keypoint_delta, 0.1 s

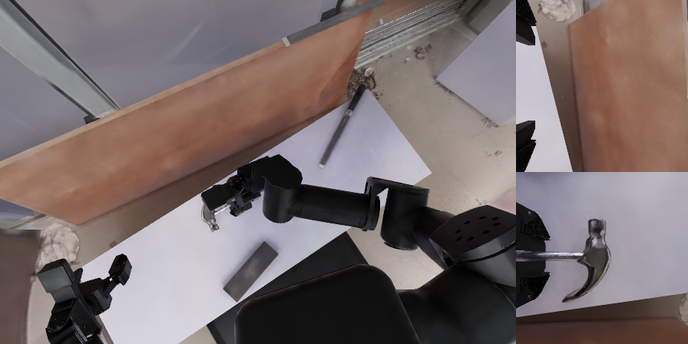R -81 1057 127, -32 93 -19, -49 1 87, 11. L -376 888 -28, -19 81 55, 95 0 32, 82. Camera 1148, 0 98 21, 100 0 0

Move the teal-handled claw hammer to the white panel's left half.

R438505493503500503509499480
